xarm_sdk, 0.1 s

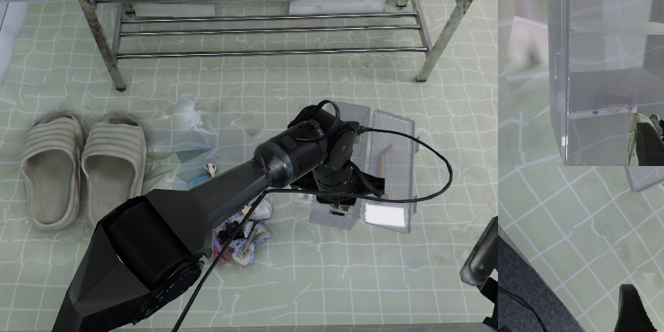R 153 -271 161, 39 12 -91, 78 -57 26, 30. L 291 -109 70, -2 -29 -96, -20 -94 29, 11. Camera 9 49 761, 45 0 -89, -1 -100 0
right.set_servo_cartesian([153.2, -271.4, 161.0, 164.1, -18.6, 59.1])
right.set_gripper_position(256)
left.set_servo_cartesian([291.2, -108.5, 70.0, 163.4, -2.1, -11.1])
left.set_gripper_position(94)

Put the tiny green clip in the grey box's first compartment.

right.set_servo_cartesian([153.4, -271.5, 161.0, 164.0, -18.5, 59.2])
left.set_servo_cartesian([289.1, -112.5, 58.6, 163.4, -2.3, -11.9])
left.set_gripper_position(52)
